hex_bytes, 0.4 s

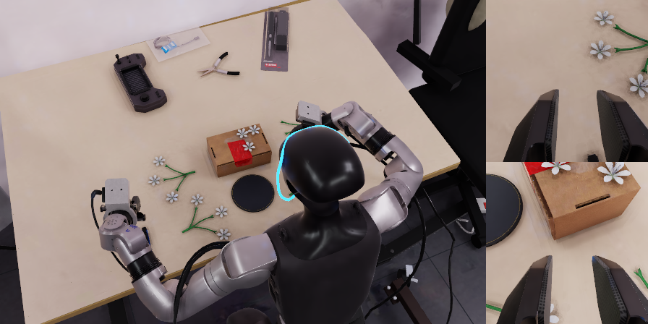R 130 982 731, -76 65 4, 6 0 100, 28. L -266 976 550, -4 58 82, 100 -1 5, 27. Camera 1070, 0 83 56, 100 0 0

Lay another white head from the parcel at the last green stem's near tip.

A42952A7E59E804A17AB0800800800800800800AC5
